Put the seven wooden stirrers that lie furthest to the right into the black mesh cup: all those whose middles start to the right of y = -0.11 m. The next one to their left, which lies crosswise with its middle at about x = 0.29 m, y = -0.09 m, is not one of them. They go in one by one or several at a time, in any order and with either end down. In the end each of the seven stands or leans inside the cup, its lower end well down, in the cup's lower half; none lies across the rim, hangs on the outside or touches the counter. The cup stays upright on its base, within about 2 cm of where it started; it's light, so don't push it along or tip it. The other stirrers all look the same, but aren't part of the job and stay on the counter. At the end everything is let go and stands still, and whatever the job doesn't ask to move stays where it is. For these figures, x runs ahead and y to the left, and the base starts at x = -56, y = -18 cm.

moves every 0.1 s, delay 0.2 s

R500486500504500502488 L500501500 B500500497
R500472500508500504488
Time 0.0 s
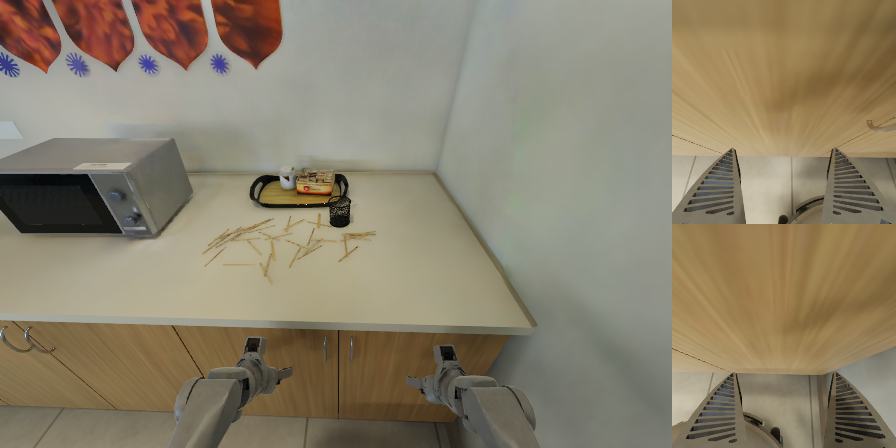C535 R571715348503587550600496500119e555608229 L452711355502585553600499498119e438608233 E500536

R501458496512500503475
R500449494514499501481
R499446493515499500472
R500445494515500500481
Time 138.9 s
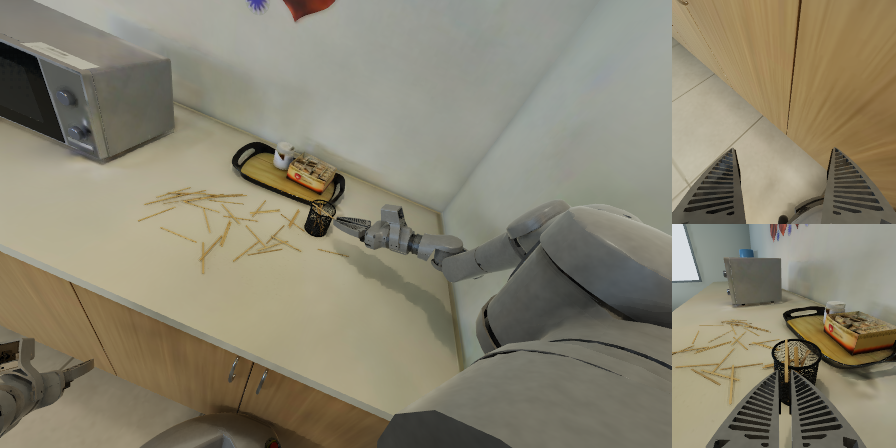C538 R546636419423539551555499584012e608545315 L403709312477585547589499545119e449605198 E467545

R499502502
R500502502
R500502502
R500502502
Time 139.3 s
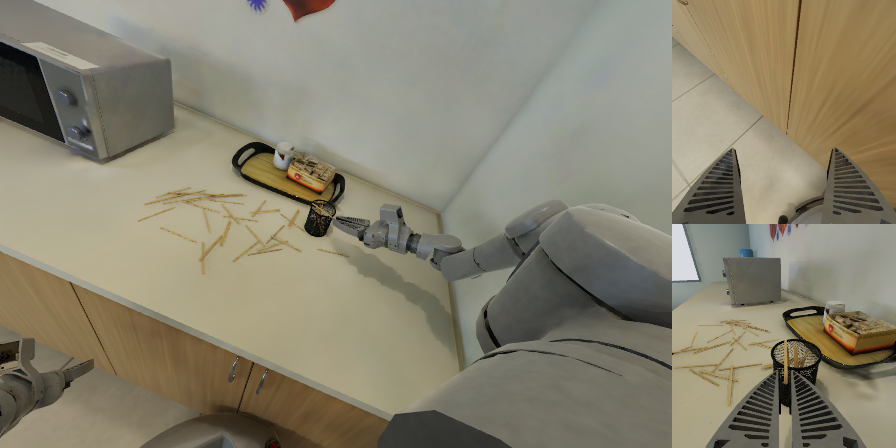C538 R546636419423539551555499584012e607546315 L403709312477585547589499545119e449605198 E467545

R501502501
R501501501500500500495
R501501501500500500495
R500502499499500499495
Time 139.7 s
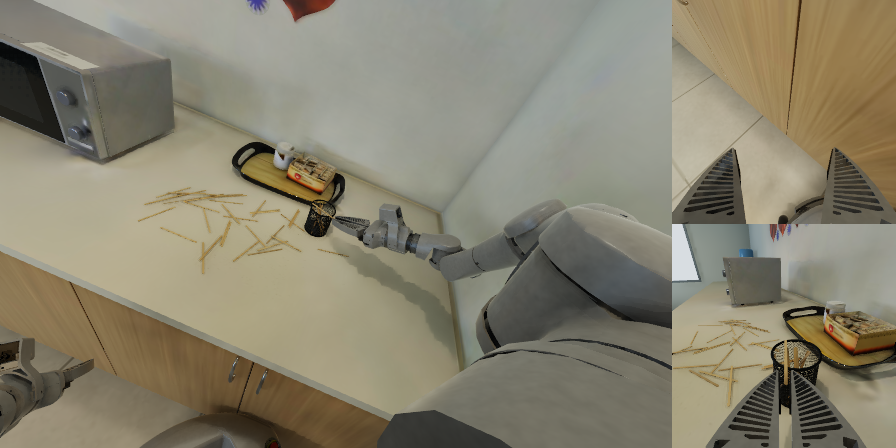C538 R546636420423539551555499583011e607546316 L403709312477585547589499545119e449605198 E467545

hold
hold
hold
hold
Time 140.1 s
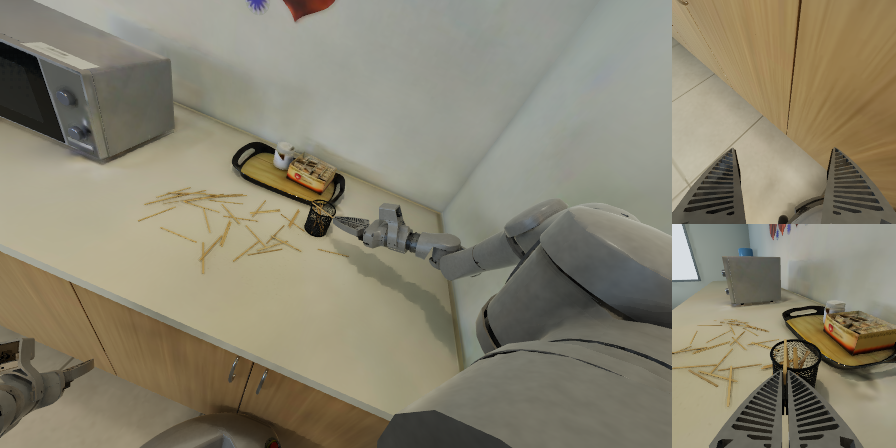C538 R545636420423539551555499583003e607546316 L403709312477585547589499545119e449605198 E467545

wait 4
R500500500500500500496
hold
hold
R500500500500500500508
hold
hold
hold
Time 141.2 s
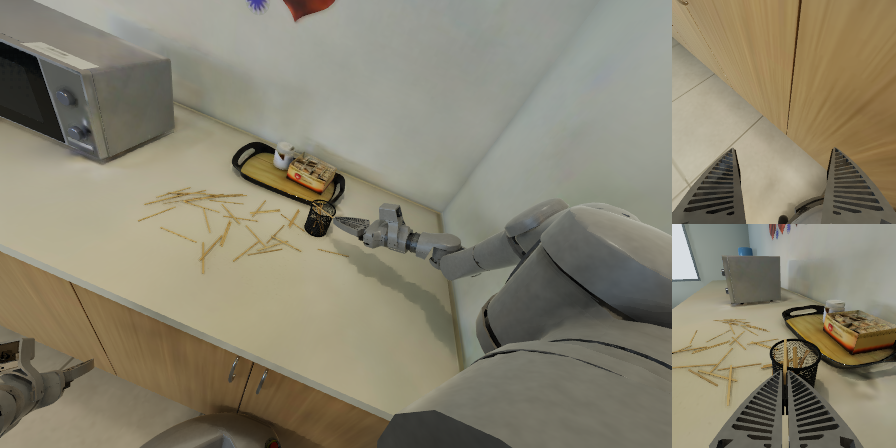C538 R546636420424540551555499583003e607545316 L403709312477585547589499545119e449605198 E467545

hold
hold
R501492502499500498500
R502483504497500495500
R505472516494500491500
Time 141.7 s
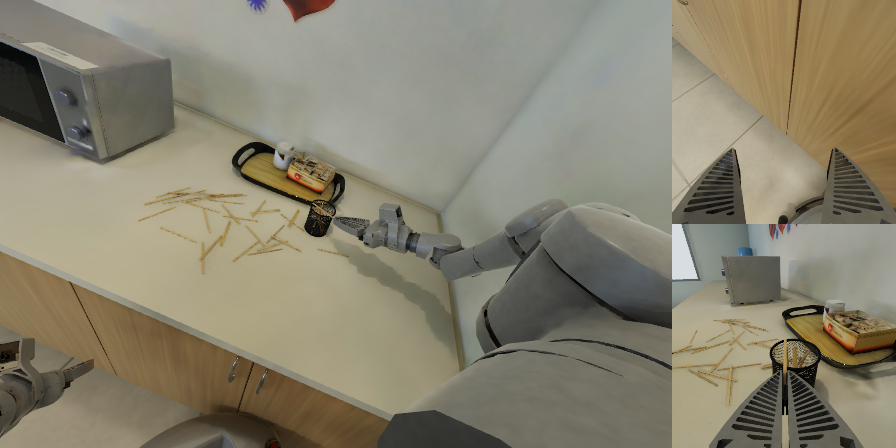C538 R546637419424541550555499584003e608544315 L403709312477585547589499545119e449605198 E467545

R507464527493500488500
R506460531493501486500
R504461530492501486500
R499462524493504487500e496486506
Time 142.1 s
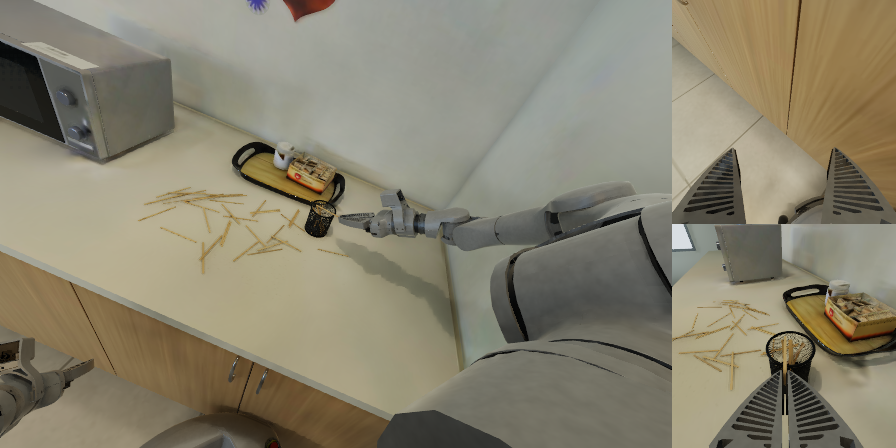C538 R550633421432560542553501585003e610535313 L403709312477585547589499545119e449605198 E467545

R498473511492506486500e496489505
R497479503490510488500
R494480499491511488500
R492482496491511489500
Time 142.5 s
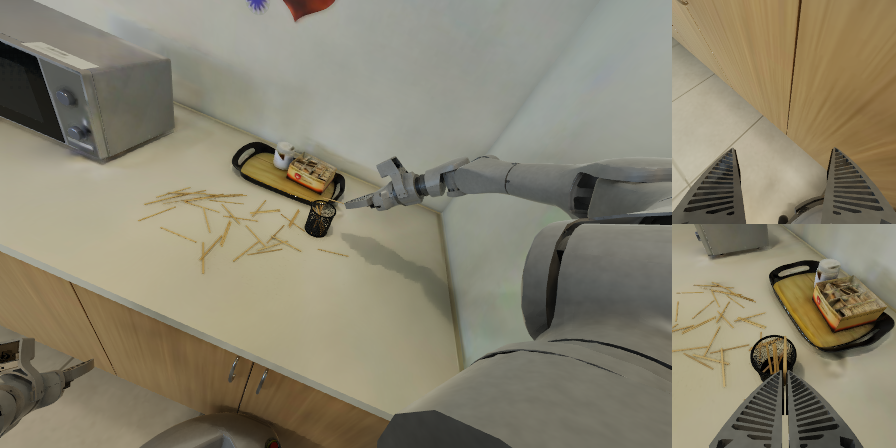C538 R552624427449578537559500580003e609527316 L403709312477585547589499545119e449605198 E467545

R491485493491512490500
R492490491491513489500e480482521
R493496487489513490500e475485523
R496504484488513491500
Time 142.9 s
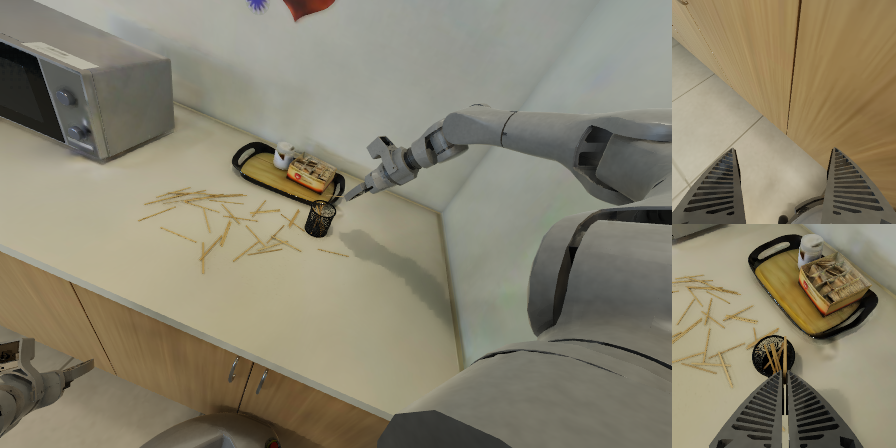C538 R549616426468588534574500568003e603517322 L403709312477585547589499545119e449605198 E467545

R497503489489513491500
R494507494490513492500
R494513497491514493500
R496513498494509495500
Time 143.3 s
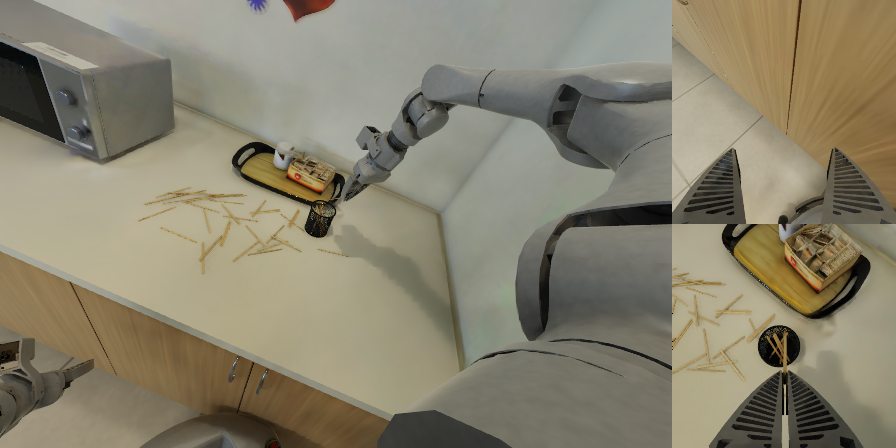C538 R547615421482595526585501553003e593512331 L403709312477585547589499545119e449605198 E467545

R498513501497504497500
R495514502498504499500
R495514503498504500500
R495513503498503500500
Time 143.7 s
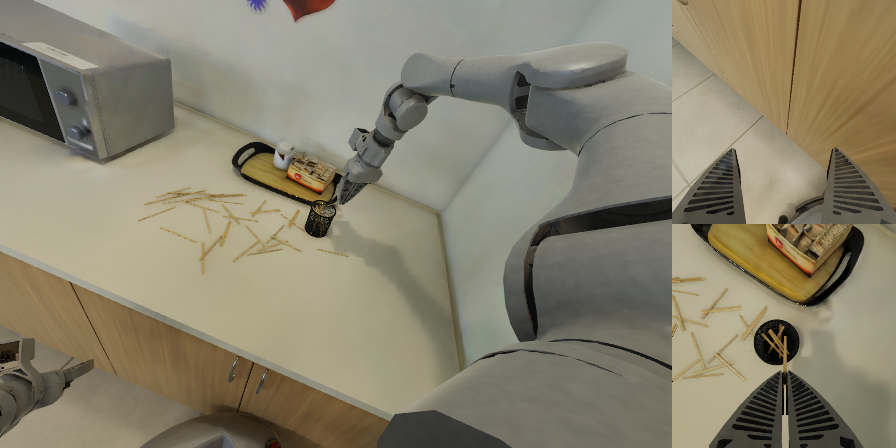C538 R545620421492598519592500540003e582512338 L403709312477585547589499545119e449605198 E467545

R494512502498503500500
R493511501498502500500
R495509501
R494508500499501501500
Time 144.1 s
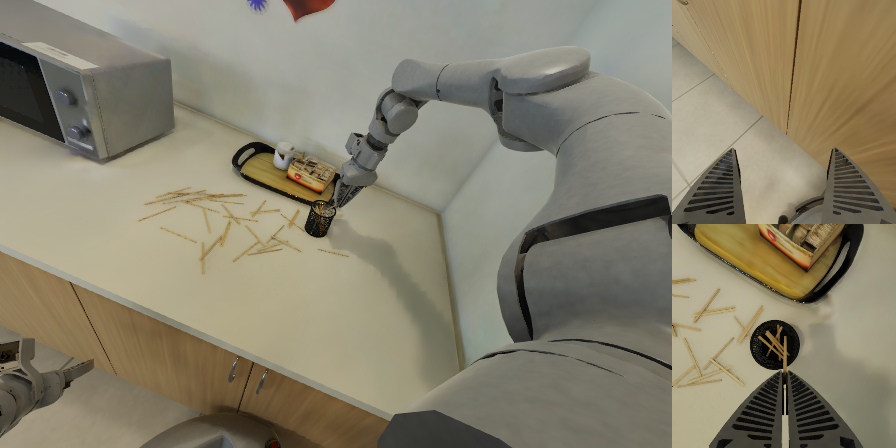C538 R545624422494598517593500536003e578515340 L403709312477585547589499545119e449605198 E467545

R494508501
R494507502e493500503
R494506502e493499502
R494504504
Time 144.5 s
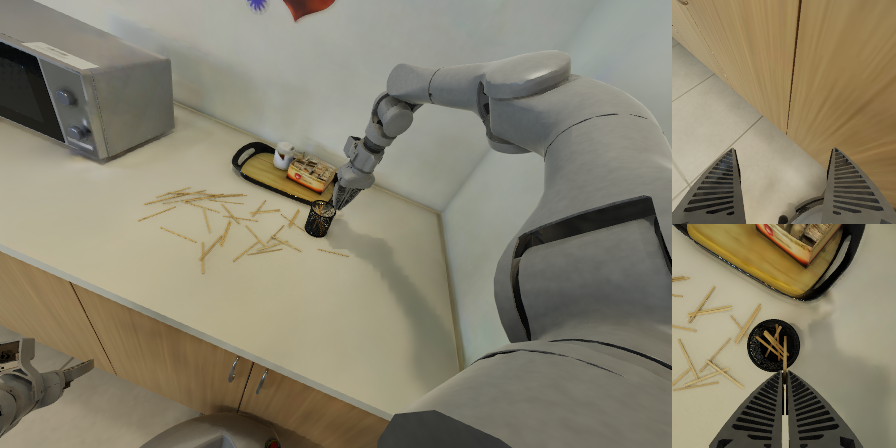C538 R544627423495599516594500534003e575517341 L403709312477585547589499545119e449605198 E467545

R494503504500501501500
R496506502
R496506500
R495505499
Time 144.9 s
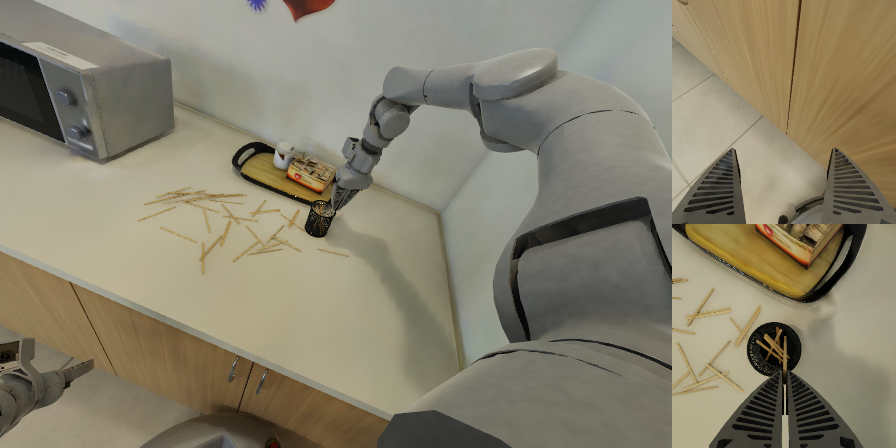C538 R544629424495598517594500534003e573517342 L403709312477585547589499545119e449605198 E467545

R495504500
R495504501
R495503501
R495503501
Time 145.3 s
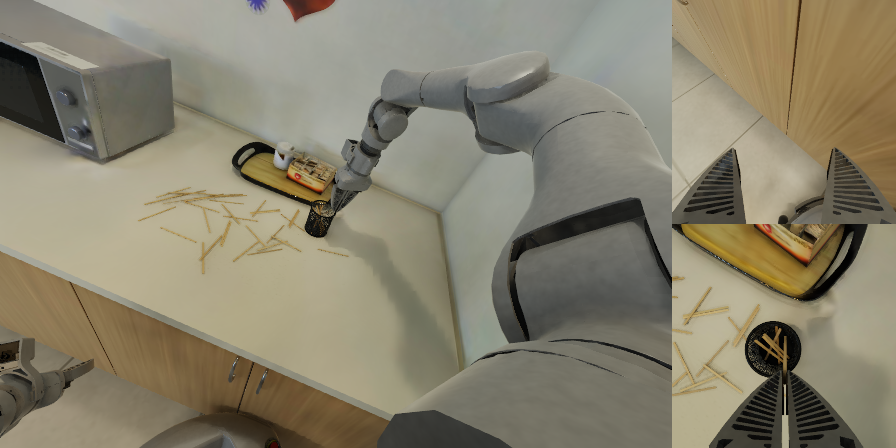C538 R544630424495599516594500533003e572518342 L403709312477585547589499545119e449605198 E467545

R495503501
R495503501
R495503502
R495503502501501501500
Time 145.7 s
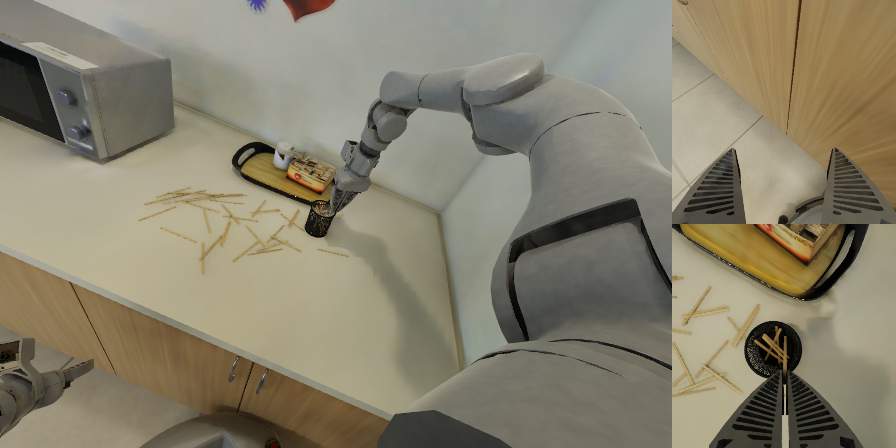C538 R544631424495599516594500533003e572519342 L403709312477585547589499545119e449605198 E467545

R495503502
R495502501
R494502502
R495503502
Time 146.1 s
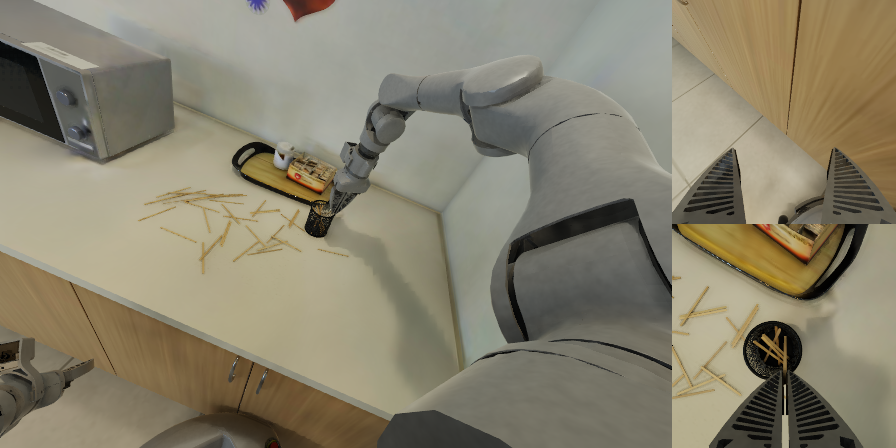C538 R544632424495599516595499533003e572520342 L403709312477585547589499545119e449605198 E467545

R495503502
R494501502
R494501501
R495501500
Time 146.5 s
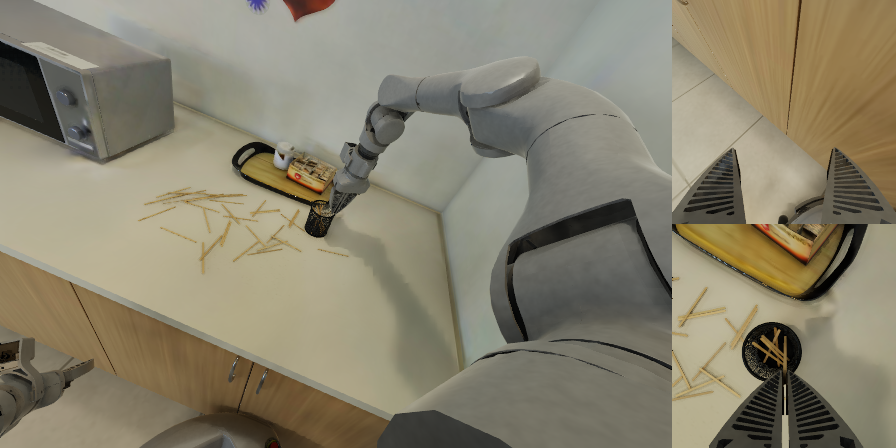C538 R544633425495598517595499532003e571520342 L403709312477585547589499545119e449605198 E467545

R495501500
R496501500
R497500500
hold
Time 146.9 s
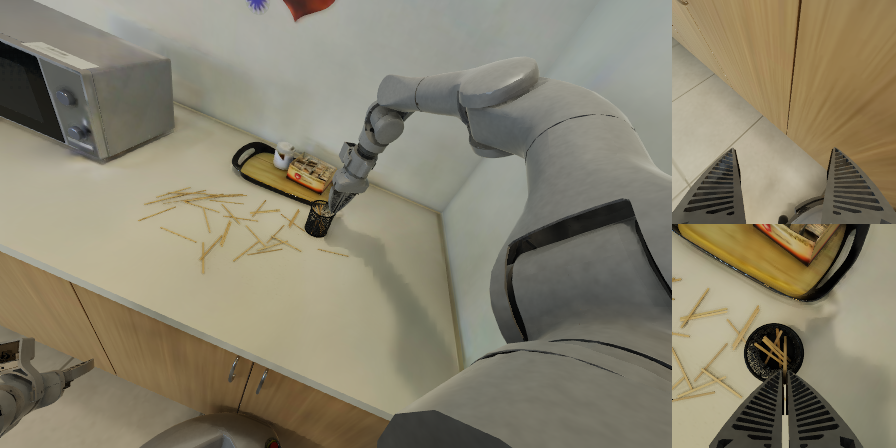C538 R543633425495598517595500532003e571520343 L403709312477585547589499545119e449605198 E467545

hold
hold
R500500500500500500514
R500500500500500500510
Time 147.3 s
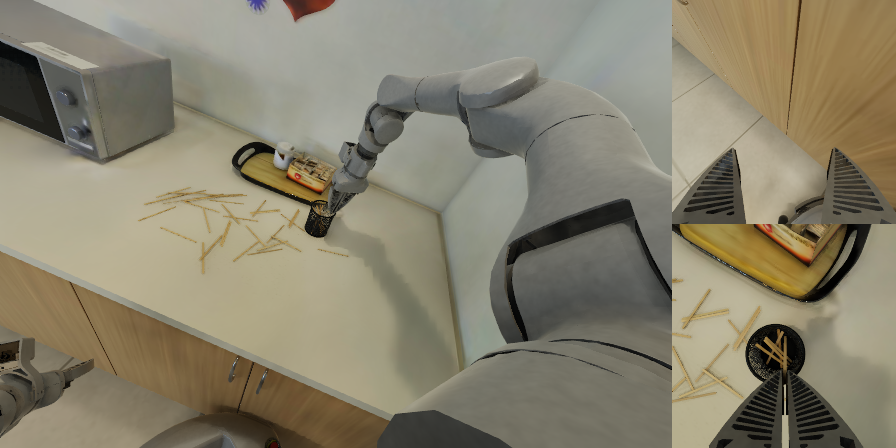C538 R542633425494598517595500532003e571520343 L403709312477585547589499545119e449605198 E467545

R500500500500500500505
hold
hold
hold
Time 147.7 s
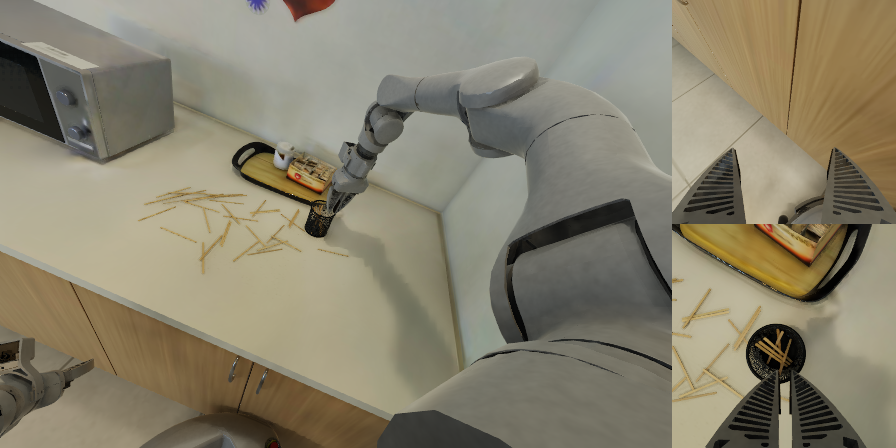C538 R542633425494598517595500532013e571520343 L403709312477585547589499545119e449605198 E467545

R500492501
R500483501
R501481499496497498500
R502483498493495497500
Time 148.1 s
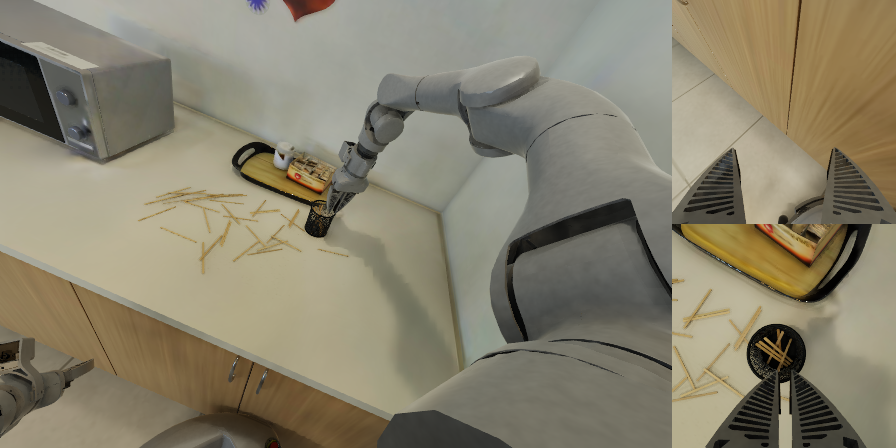C538 R542632425494598516595500532013e570520343 L403709312477585547589499545119e449605198 E467545

R501489491494488497500
R501492486497483497500
R499489488499481500500
R500486490501481502500
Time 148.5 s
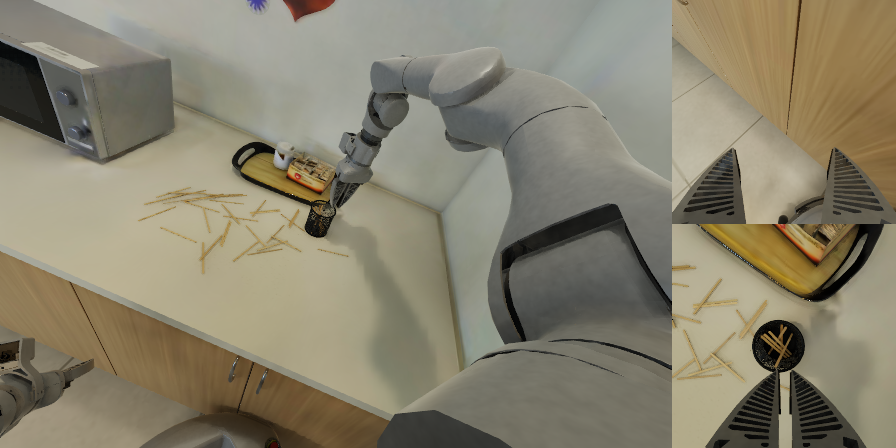C538 R543626423496600509590500545013e563519344 L403709312477585547589499545119e449605198 E467545

R500487489501481502500
R500487489501481502500
R500488489502481502500
R500488488502481503500
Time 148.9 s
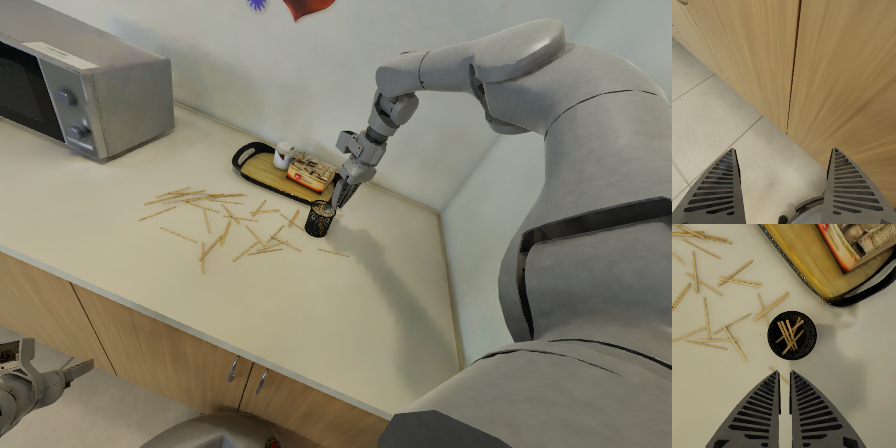C538 R543622418493599507573500568013e572510341 L403709312477585547589499545119e449605198 E467545

R499488488501481503500e528495488
R499489488501481503500e527501488
R500491486500481503500
R501491486500481503500
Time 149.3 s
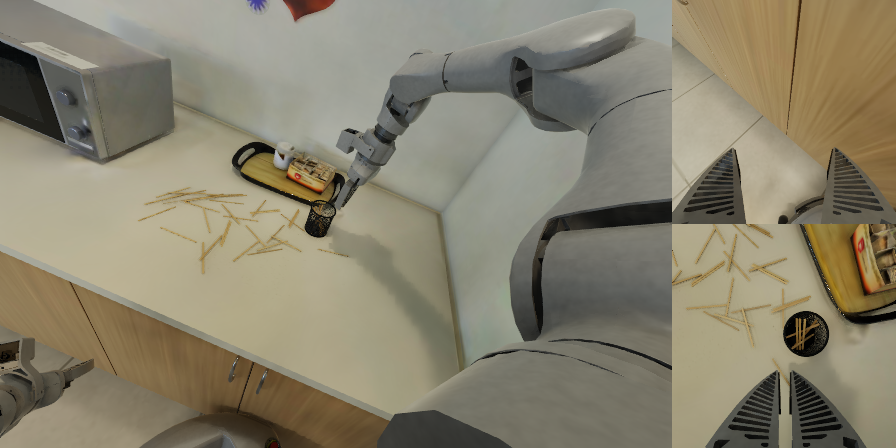C538 R543618413489599507551499586013e581505336 L403709312477585547589499545119e449605198 E467545

R500490489501484503500
R500491491501486503500e519508490
R500494495500492501500e512510495
R500500496
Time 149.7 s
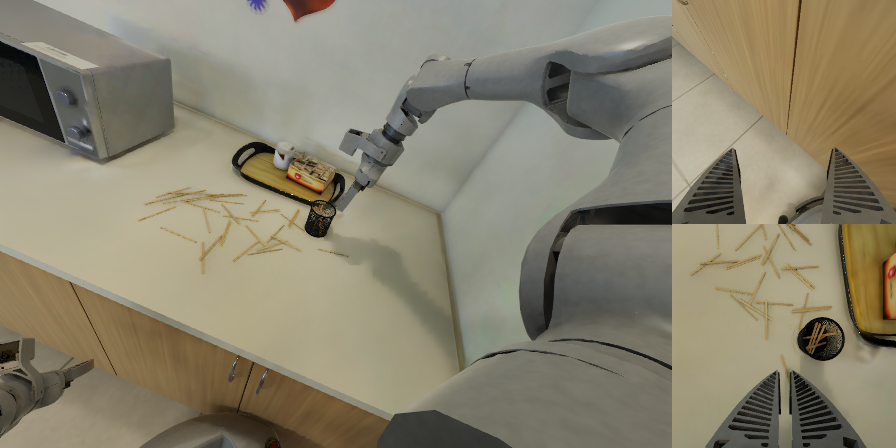C538 R544615408484599505527500596013e589504332 L403709312477585547589499545119e449605198 E467545

R503502498
R503502499
R503501499
R502501500
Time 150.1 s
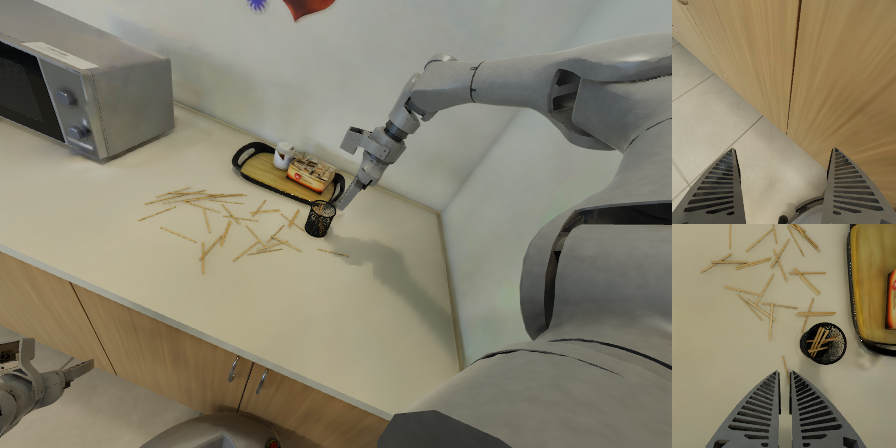C538 R543614407483598504522500597013e591506331 L403709312477585547589499545119e449605198 E467545

hold
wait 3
R502509501500496497500e496503504
R503529501500486490500e483512513
R500548497498478485500e472521520
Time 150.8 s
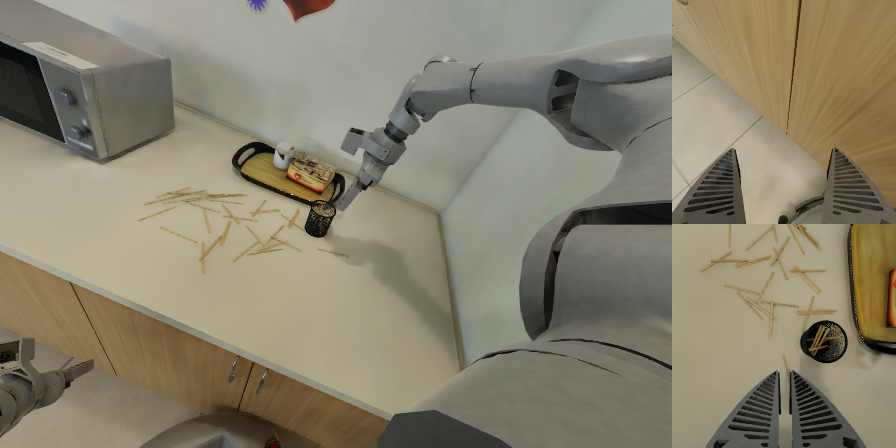C538 R544615407484599503522500598013e590507332 L403709312477585547589499545119e449605198 E467545

R498546491496481487500e474521518
R500527491497491494500e487512508
R500509496
hold
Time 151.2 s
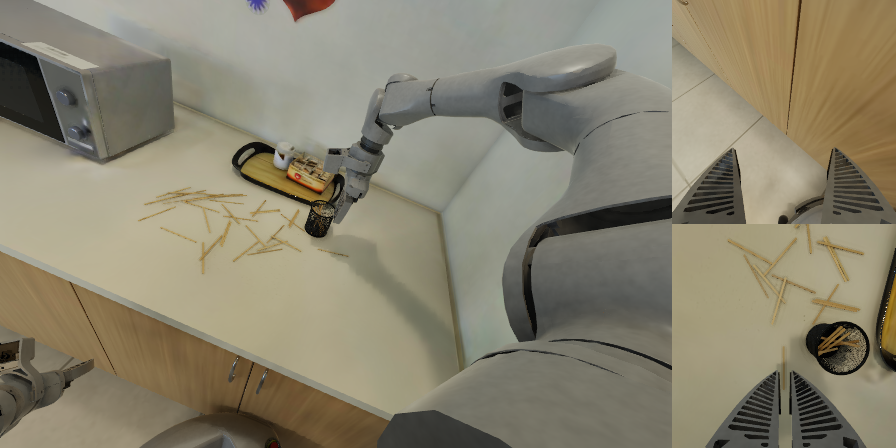C538 R544628407500600500499500600013e582512338 L403709312477585547589499545119e449605198 E467545

hold
hold
hold
hold
hold
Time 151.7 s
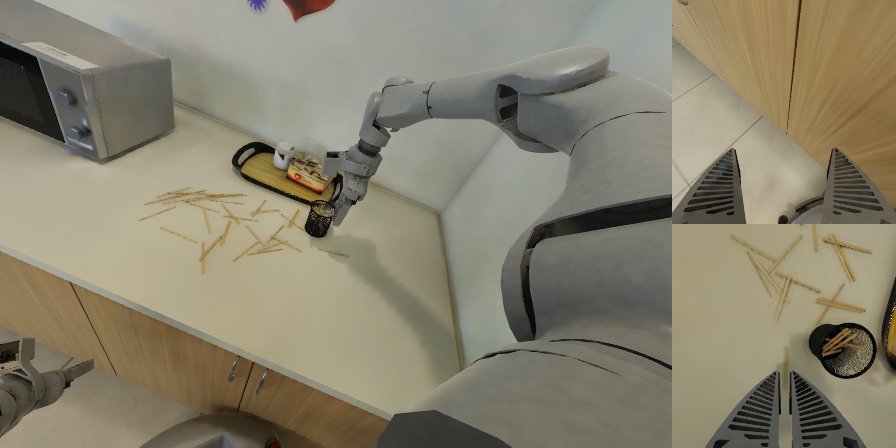C538 R544629406500600500498500600013e581514338 L403709312477585547589499545119e449605198 E467545

hold
R499508501e498504502
R499528502e494516505
R499549502e491528507
R500562499e489536507
R502560495e490536505
R503543494e494526502
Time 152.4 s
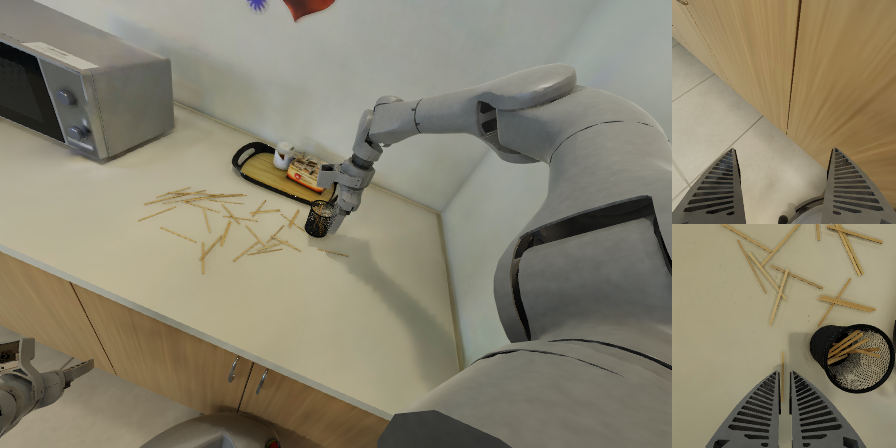C538 R544643408500600500497500600013e579520340 L403709312477585547589499545119e449605198 E467545

R502520496e497512501
R499505499
R498500501
hold
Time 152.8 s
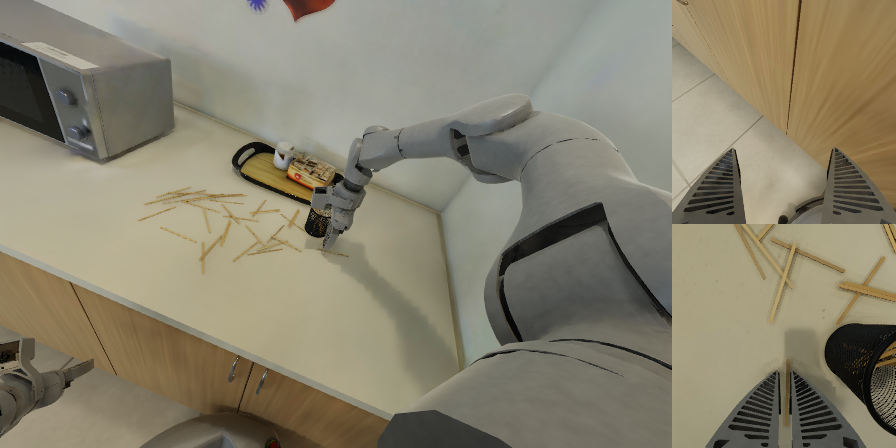C538 R545657406501600499497501600013e577529341 L403709312477585547589499545119e449605198 E467545

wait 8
R500502501
R500503502
R500504501500501500500
R500504500
R501504500
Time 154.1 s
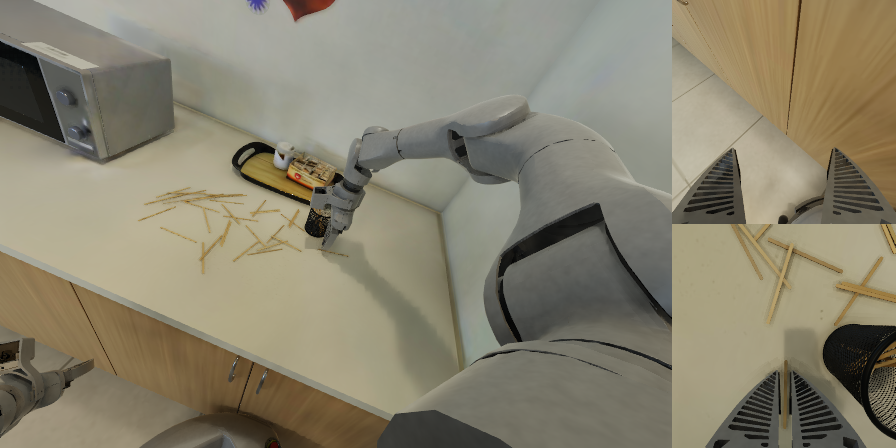C538 R544657407500600500498500600013e577530341 L403709312477585547589499545119e449605198 E467545

R501504501
R500503501
R500503500
R500503500500501500500
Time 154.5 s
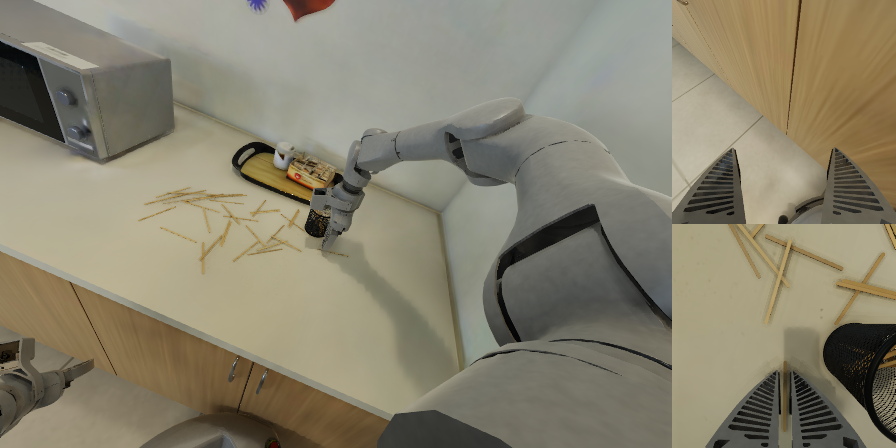C538 R544659407501600500499500600013e576531341 L403709312477585547589499545119e449605198 E467545

R499503500
hold
R501502500
R501502500
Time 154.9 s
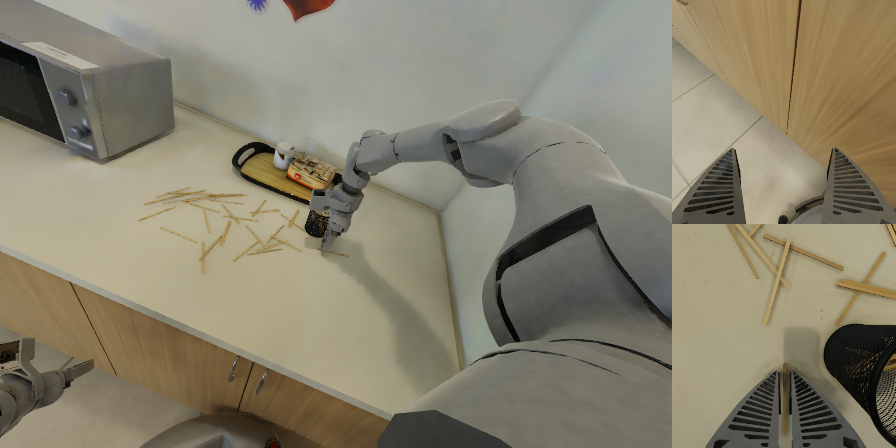C538 R544660407500600500499500600013e576531341 L403709312477585547589499545119e449605198 E467545

R501502500
hold
R500502500
R500502500
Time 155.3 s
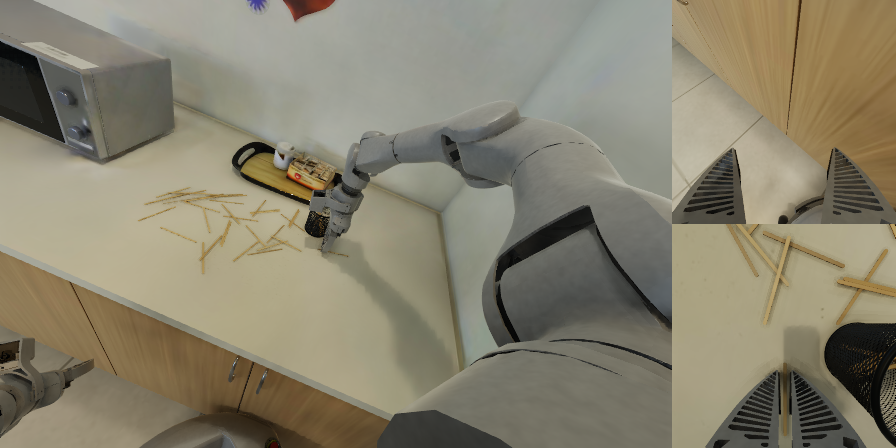C538 R544660407501600500500500600013e575532341 L403709312477585547589499545119e449605198 E467545

R500502500
R499502500
R499502500
hold
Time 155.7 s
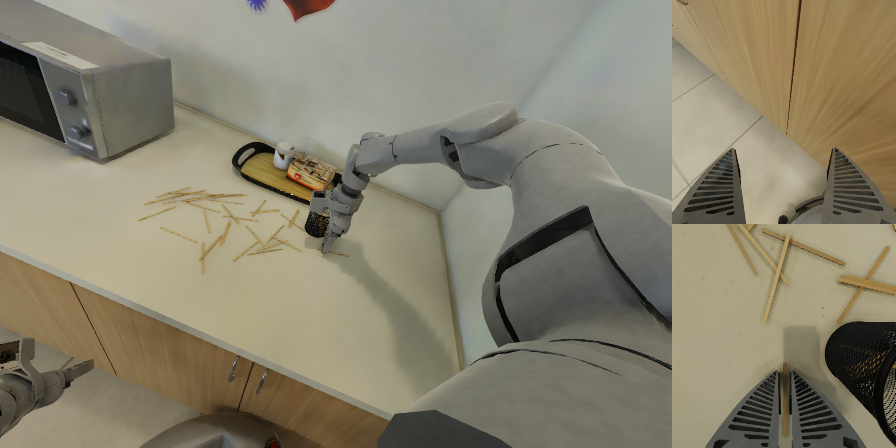C538 R545661407501600500500500600013e575532341 L403709312477585547589499545119e449605198 E467545

R499501500500500500495
R499501500500500500495
R500501501500500500495
R500500500
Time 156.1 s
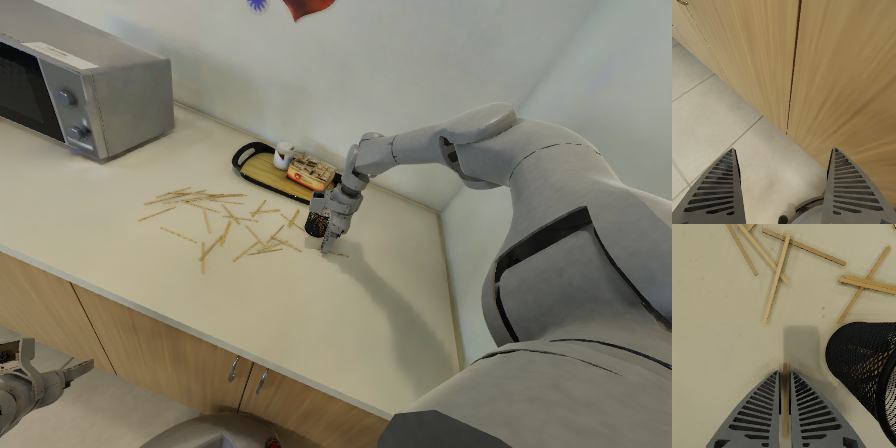C538 R544661407501600500500500600010e575532341 L403709312477585547589499545119e449605198 E467545

hold
hold
R499500499500499500495
R499500499500499500495
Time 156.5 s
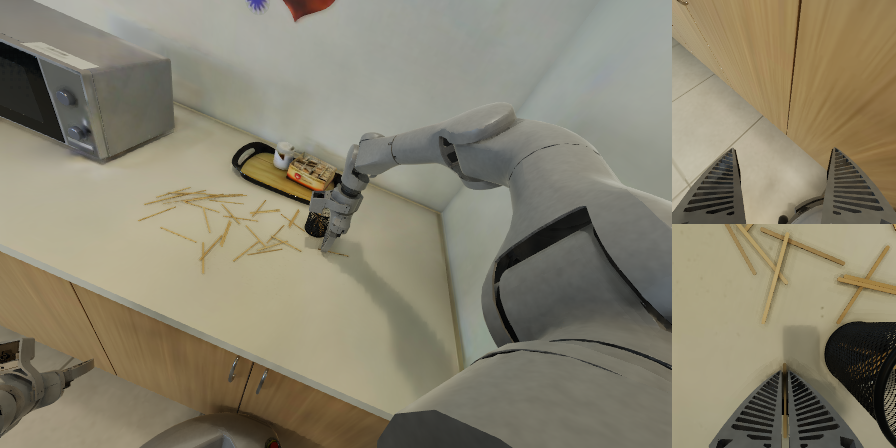C538 R545661407501600500500500600004e575533341 L403709312477585547589499545119e449605198 E467545

hold
hold
hold
R500500500500500500509
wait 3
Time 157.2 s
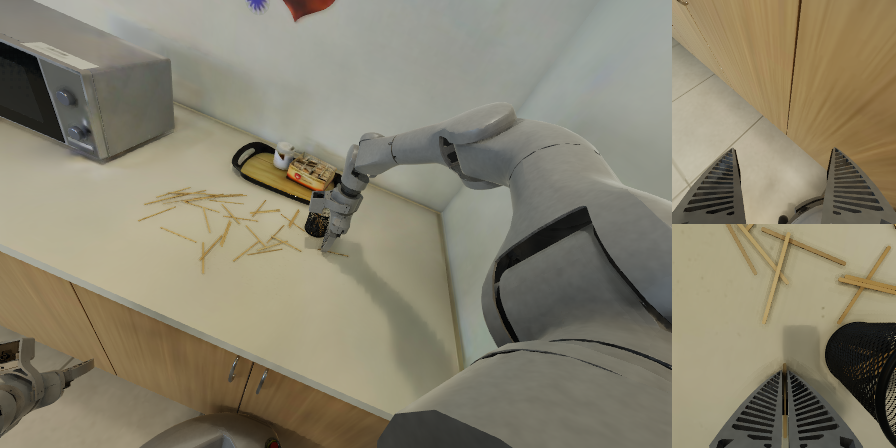C538 R545661407501600500500500600003e575532341 L403709312477585547589499545119e449605198 E467545

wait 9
R500497500
R500495500
R500489500
R502485500500502500500
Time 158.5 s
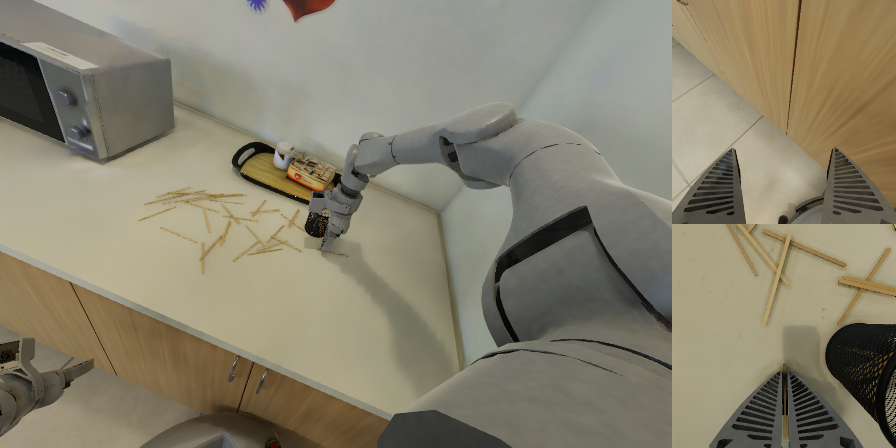C538 R544661407501600500500500600003e575532341 L403709312477585547589499545119e449605198 E467545

R503481500500505500500
R503478499499507500500
R502479499499509500500
R502482500500511500500
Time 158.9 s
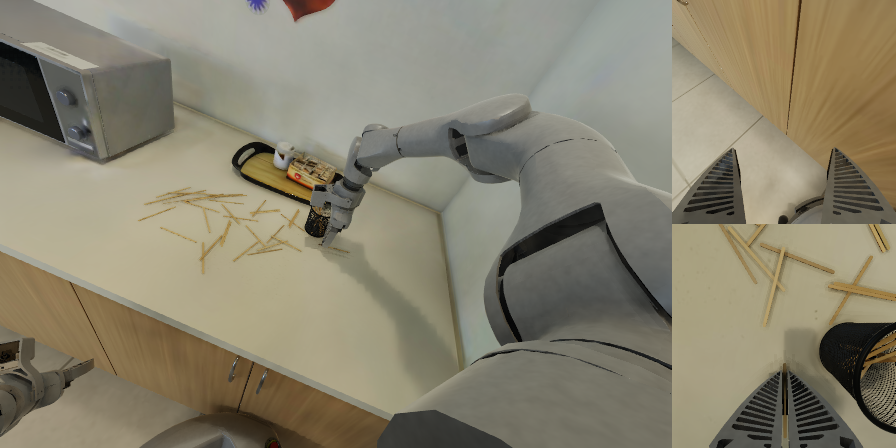C538 R544655407500600500504500600003e577529341 L403709312477585547589499545119e449605198 E467545

R501489501500507500500
R500495502
R500498501
hold
